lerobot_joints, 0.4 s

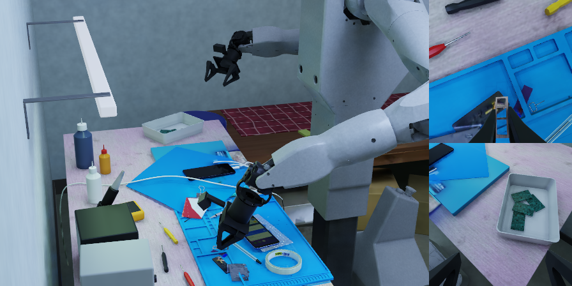R joints 44 -28 -38 119 -15 -19 60, 331 -435 178, 63 54 -56, 65 -76 0, 82. L joints 13 67 -36 -87 55 40 11, 548 493 51, 43 -15 -89, -34 -94 0, 12. Camera 885 1792 888, -22 -89 -39, -97 24 0
{"right_j1.pos": 44.3, "right_j2.pos": -27.5, "right_j3.pos": -38.4, "right_j4.pos": 118.7, "right_j5.pos": -14.6, "right_j6.pos": -19.2, "right_j7.pos": 59.6, "right_grip.pos": 92, "left_j1.pos": 12.6, "left_j2.pos": 67.0, "left_j3.pos": -36.2, "left_j4.pos": -87.3, "left_j5.pos": 55.4, "left_j6.pos": 40.3, "left_j7.pos": 11.5, "left_grip.pos": 13}

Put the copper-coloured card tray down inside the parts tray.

{"right_j1.pos": 44.3, "right_j2.pos": -27.5, "right_j3.pos": -38.4, "right_j4.pos": 118.7, "right_j5.pos": -14.6, "right_j6.pos": -19.2, "right_j7.pos": 59.6, "right_grip.pos": 91, "left_j1.pos": 12.2, "left_j2.pos": 67.1, "left_j3.pos": -35.6, "left_j4.pos": -87.6, "left_j5.pos": 55.7, "left_j6.pos": 39.6, "left_j7.pos": 10.7, "left_grip.pos": 0}
